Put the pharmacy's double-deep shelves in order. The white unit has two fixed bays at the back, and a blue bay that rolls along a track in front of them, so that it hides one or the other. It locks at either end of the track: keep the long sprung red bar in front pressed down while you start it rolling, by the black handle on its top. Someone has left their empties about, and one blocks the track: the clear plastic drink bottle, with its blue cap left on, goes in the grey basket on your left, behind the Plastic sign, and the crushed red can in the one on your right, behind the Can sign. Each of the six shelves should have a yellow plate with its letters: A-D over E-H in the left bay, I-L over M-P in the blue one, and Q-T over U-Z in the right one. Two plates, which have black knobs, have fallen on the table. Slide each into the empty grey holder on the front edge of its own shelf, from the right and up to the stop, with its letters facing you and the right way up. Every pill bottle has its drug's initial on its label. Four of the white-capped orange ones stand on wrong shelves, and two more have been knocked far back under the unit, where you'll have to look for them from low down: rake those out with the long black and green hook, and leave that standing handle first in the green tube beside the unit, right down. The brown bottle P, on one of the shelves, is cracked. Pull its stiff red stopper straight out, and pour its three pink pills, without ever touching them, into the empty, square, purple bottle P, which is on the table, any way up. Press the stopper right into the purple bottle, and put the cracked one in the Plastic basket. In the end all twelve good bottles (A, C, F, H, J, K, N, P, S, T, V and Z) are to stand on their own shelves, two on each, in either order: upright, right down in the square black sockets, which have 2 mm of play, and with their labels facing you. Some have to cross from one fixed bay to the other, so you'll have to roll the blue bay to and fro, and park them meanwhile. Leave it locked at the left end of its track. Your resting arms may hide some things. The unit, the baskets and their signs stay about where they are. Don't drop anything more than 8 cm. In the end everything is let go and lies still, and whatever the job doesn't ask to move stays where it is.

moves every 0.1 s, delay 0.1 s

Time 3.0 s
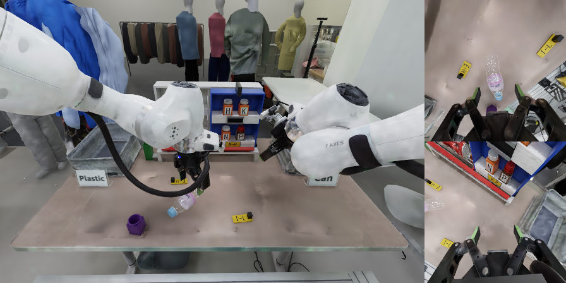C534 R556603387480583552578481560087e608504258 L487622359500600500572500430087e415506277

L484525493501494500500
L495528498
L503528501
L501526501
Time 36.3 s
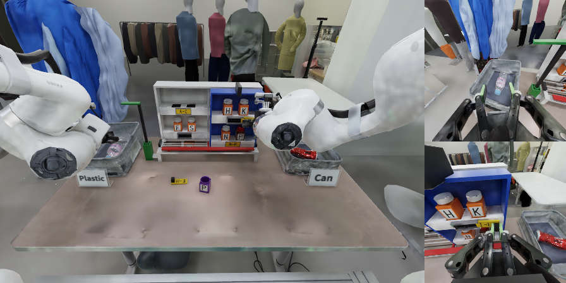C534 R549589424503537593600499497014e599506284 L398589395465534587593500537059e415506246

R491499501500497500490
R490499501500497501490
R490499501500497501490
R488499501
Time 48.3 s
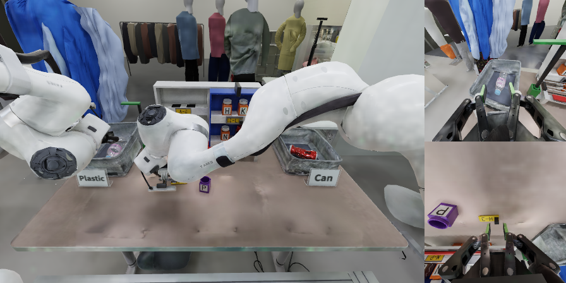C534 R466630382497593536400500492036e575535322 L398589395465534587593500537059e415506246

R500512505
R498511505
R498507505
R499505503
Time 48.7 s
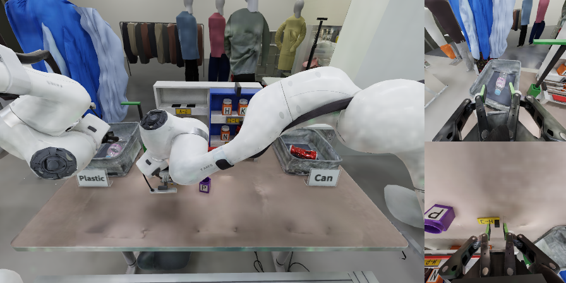C534 R466634384497593536400500492036e575537324 L398589395465534587593500537059e415506246

R499506503
R499504503
R499504503
R499505503
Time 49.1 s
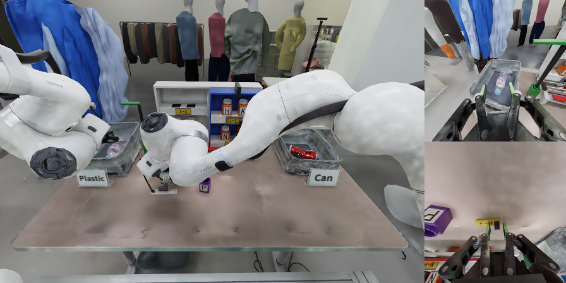C534 R465637385497593536400501492036e574538324 L398589395465534587593500537059e415506246

R499504502501501501464
R499503502501501501464
R499500501501500500467
R500500500500500500477
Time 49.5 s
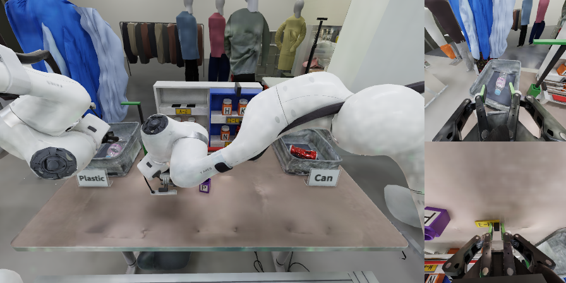C534 R465638386497593537400500492019e573539324 L398589395465534587593500537059e415506246

R500499500500500500486
R500499500500500500486
R500500500500500500486
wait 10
R501486500
R501472500500501501490
R503466496502508502490
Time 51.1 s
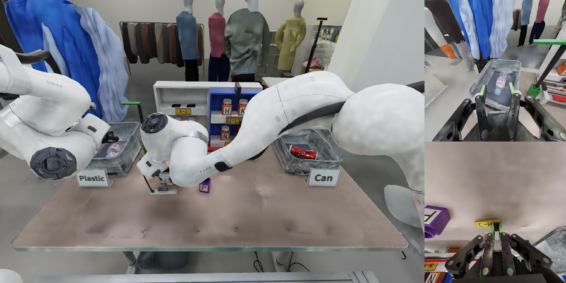C534 R465635386497593537400500493014e574538324 L398589395465534587593500537059e415506246

R504472492503515503490
R503484489503517504490
R503487491503518505490
R504488492504518505490
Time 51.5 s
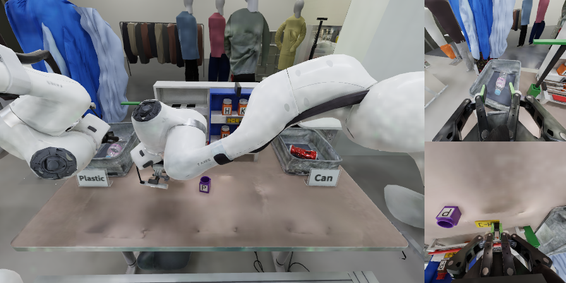C534 R466624383500591541401494514014e574532318 L398589395465534587593500537059e415506246

R504488491504518504490
R503487491504518505490
R504488493504518506490
R504488493505518506490
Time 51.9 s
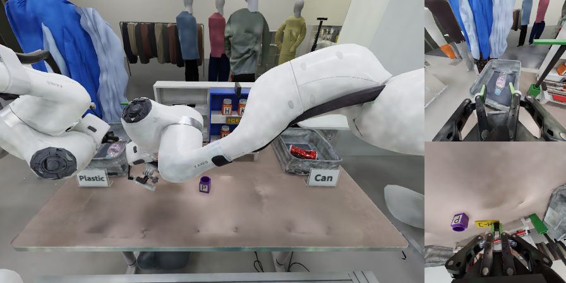C534 R467619380505589545409485539014e573528313 L398589395465534587593500537059e415506246

R505488492505518506490
R504487491506517506490
R505488492506517506490
R505488494506517507490
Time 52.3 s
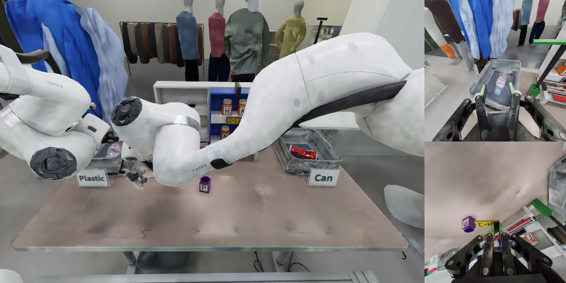C534 R469614376510585551427471562014e572524308 L398589395465534587593500537059e415506246

R504487495506516508490
R506487498506516508490
R508488499507516508490
R509490504507516508490
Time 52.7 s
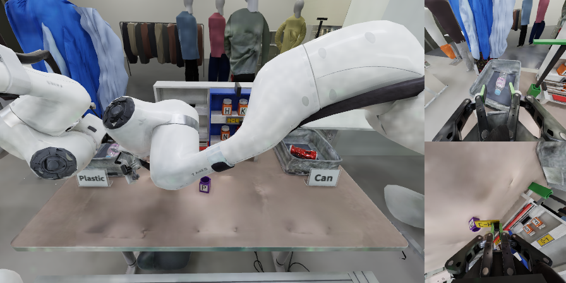C534 R471609375512583555445459573014e573522304 L398589395465534587593500537059e415506246

R509491506507516508490
R509493510507516509490
R508494510508515509490
R508495511508514509490
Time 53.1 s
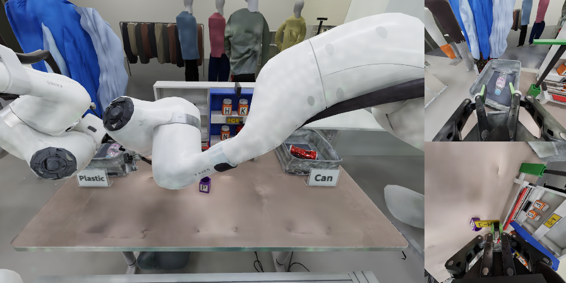C534 R474606378516579560470446579014e573520302 L398589395465534587593500537059e415506246

R507496511508514510490
R506497512508515510490
R506498512508514510490
R505499512508514510490
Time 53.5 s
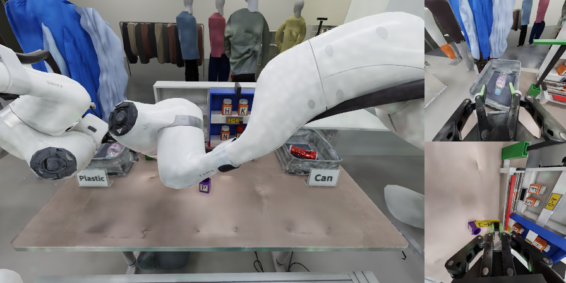C534 R477605383518574565496435576014e573520301 L398589395465534587593500537059e415506246

R505500512508514511490
R504501513509513511490
R503501513509513511490
R503503513509513512490
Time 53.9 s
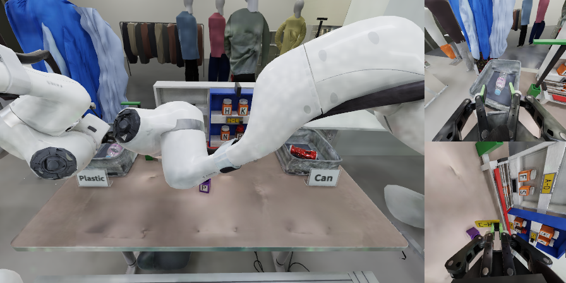C534 R480605389521569569522428565014e572520302 L398589395465534587593500537059e415506246

R503503513508513512490
R502502513509512512490
R502502513509512512490
R502503513509511512490
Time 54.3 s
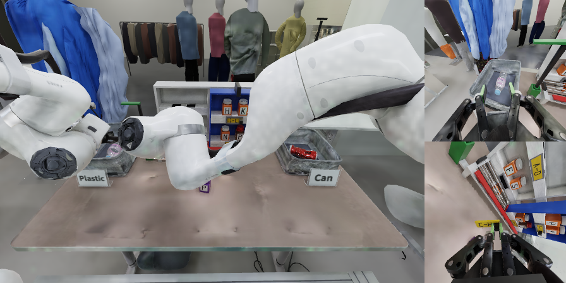C534 R481606394523564573547427549014e570522303 L398589395465534587593500537059e415506246

R502503513509511512490
R502502513509511513490
R501502513509511513490
R502502513510511513490
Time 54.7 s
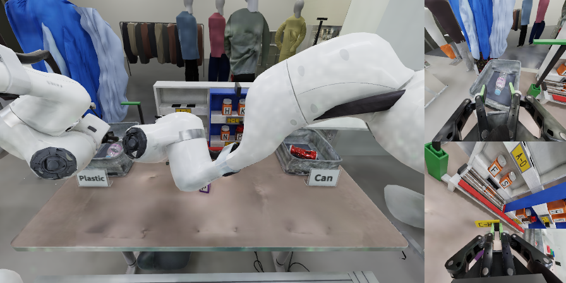C534 R483608399524559577567432530014e569524304 L398589395465534587593500537059e415506246

R502503513510510514490
R502503512510510514490
R502502513509509514490
R501503513509509513490
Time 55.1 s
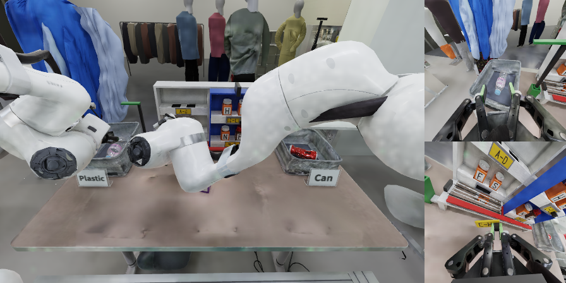C534 R484609405525553581583445510014e567526305 L398589395465534587593500537059e415506246

R501503513509509514490
R501503513510509514490
R502502512510508514490
R502502512510508515490
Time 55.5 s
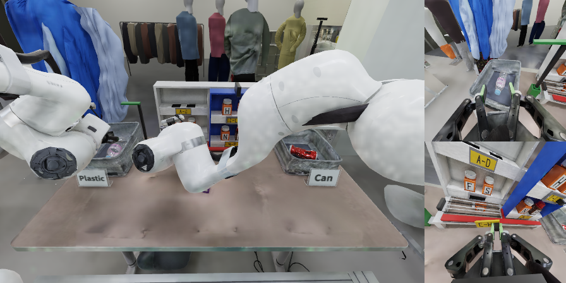C534 R485611410526547584593464491014e565528307 L398589395465534587593500537059e415506246

R502502512510508515490
R502503515510508515490
R502504517510508515490
R504506525507505510490
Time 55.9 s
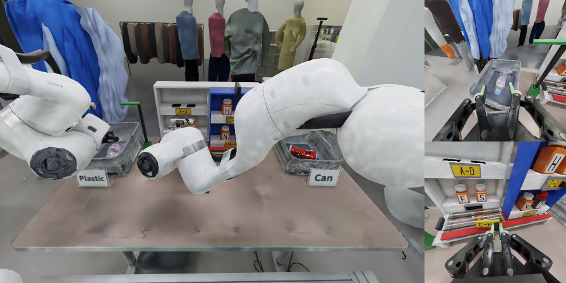C534 R486613415527541587596488476014e563531308 L398589395465534587593500537059e415506246

R506508530504503506490
R505509531503502505490
R502505520502501503490
R502504512
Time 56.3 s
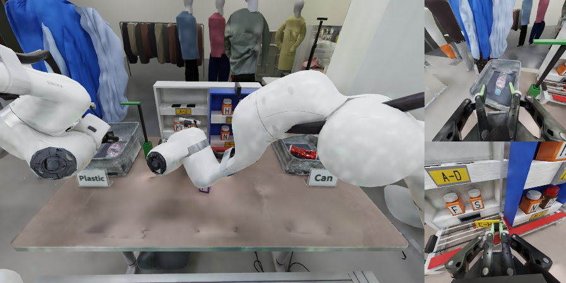C534 R489617427527538588596499471014e562536313 L398589395465534587593500537059e415506246

R504503511
R505505514
R503505512
R502502508
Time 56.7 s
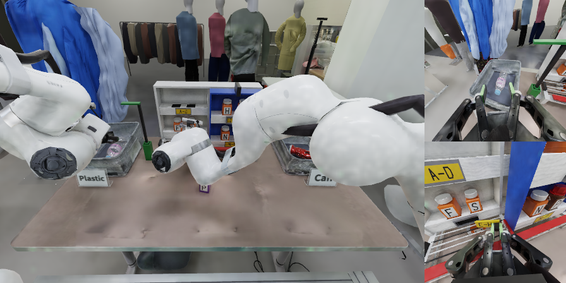C534 R491619431527538588596499471014e561538315 L398589395465534587593500537059e415506246

R501501506
R502502507
R502503508
R502502507
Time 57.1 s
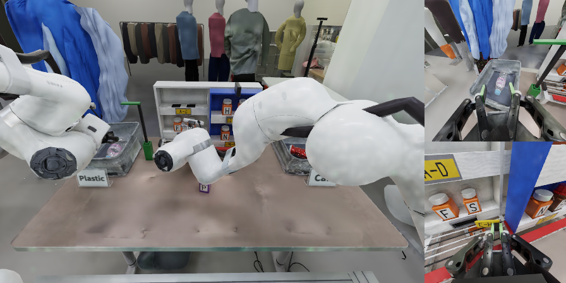C534 R492621434527538588596499471014e561540316 L398589395465534587593500537059e415506246

R501500506
R500499503
R499498502
hold
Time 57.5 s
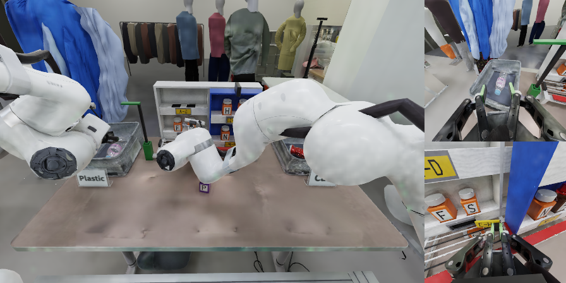C534 R492621435527538589596499471014e561541317 L398589395465534587593500537059e415506246

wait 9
R501501502
R501501505
R501501507
R501501507
R501502507
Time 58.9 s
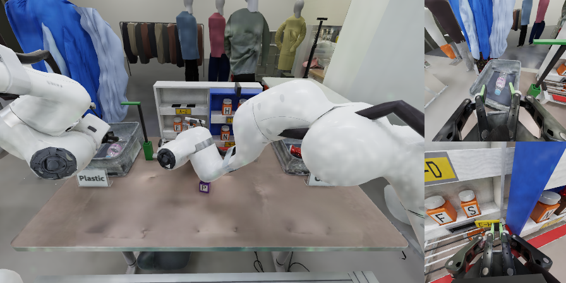C534 R492621437527537589596499471014e561541318 L398589395465534587593500537059e415506246

R501502507
R501501505
hold
R497499500
